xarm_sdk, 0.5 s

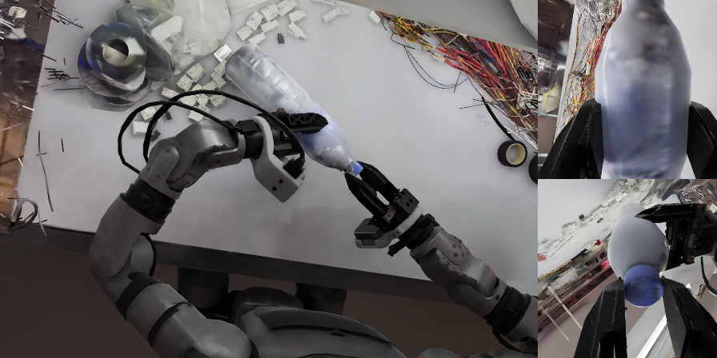R 247 -38 131, 55 78 -29, -56 61 56, 25. L 292 29 108, 25 -90 -37, -61 15 -78, 48. Camera 270 259 869, -7 -23 -97, 19 -96 21
right.set_servo_cartesian([247.0, -37.9, 131.3, 117.9, 51.1, 167.0])
right.set_gripper_position(261)
left.set_servo_cartesian([292.1, 29.4, 107.9, -115.3, -30.6, -151.2])
left.set_gripper_position(515)

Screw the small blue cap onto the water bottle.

right.set_servo_cartesian([246.2, -37.8, 131.3, 109.8, 29.6, 154.9])
right.set_gripper_position(0)
left.set_servo_cartesian([289.0, 25.6, 108.8, -114.5, -30.4, -152.6])
left.set_gripper_position(55)
